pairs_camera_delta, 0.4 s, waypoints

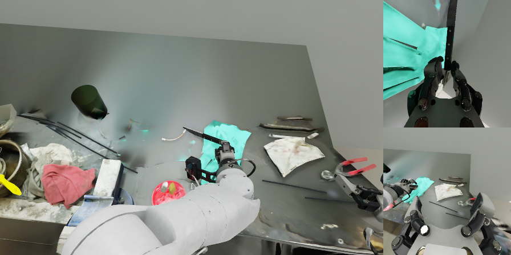R 384 96 521, -16 -67 72, 99 -11 12, 120. L 104 60 747, 0 -44 90, -11 -89 -44, 16. Camera 738, 0 -51 -86

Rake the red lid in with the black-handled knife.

L: position x=+0 y=+33 z=-24 rotation rx=-1.0 ry=-2.2 rz=-5.8 grip=-16
